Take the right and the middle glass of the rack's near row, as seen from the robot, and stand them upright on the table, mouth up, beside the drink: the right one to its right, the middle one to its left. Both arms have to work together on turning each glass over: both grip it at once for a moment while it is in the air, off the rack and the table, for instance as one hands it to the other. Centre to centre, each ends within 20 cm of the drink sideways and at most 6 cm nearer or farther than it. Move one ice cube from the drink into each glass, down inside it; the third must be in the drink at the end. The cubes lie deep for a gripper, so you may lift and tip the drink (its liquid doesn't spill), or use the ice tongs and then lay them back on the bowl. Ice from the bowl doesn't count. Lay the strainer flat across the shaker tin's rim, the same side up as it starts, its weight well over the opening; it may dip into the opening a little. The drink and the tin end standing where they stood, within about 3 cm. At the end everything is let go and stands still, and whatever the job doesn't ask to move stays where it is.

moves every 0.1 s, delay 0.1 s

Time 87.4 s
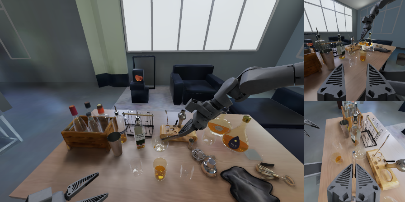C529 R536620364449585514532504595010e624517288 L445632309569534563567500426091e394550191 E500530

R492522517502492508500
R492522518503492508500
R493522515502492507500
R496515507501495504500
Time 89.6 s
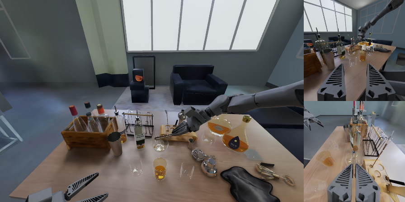C529 R531637380429570506508500600010e613538303 L445632309569534563567500426091e394550191 E500530

hold
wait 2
R500510500500500504500
R501521501500500506500
R503531498500500506500
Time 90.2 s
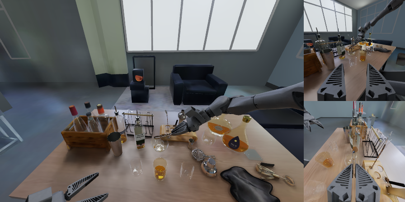C529 R530638382426567507508499600010e612541303 L445632309569534563567500426091e394550191 E500530

R502531497500500506500
R502529496499500505500
R501526496499500503500
R500521496
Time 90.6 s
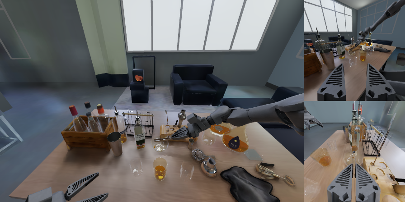C529 R531648382421561507509500600010e607554303 L445632309569534563567500426091e394550191 E500530

R499517496
R499509498
R499503499e497507498
R500500500500500500512e498505499
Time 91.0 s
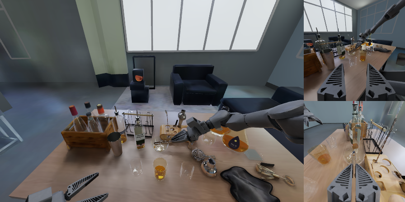C529 R531653382420560507509500600010e604559303 L445632309569534563567500426091e394550191 E500530

R503505497499500500512
R503505496499499499507
R501502499
hold
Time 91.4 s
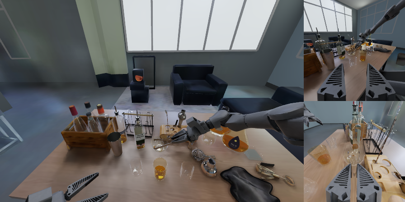C529 R531653381420560506508500600021e604561303 L445632309569534563567500426091e394550191 E500530

hold
R501500500500500500530
R501500500500500500530
R500500500500500500516
